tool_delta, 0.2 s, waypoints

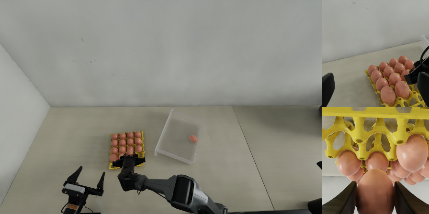R -145 861 347, -11 65 75, -99 0 -15, 42. L -287 753 223, 18 12 98, 97 13 -19, 98. Camera 968, 2 78 63, 100 -3 0

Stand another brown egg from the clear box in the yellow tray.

R500500500500500500495 L500500500500500500501
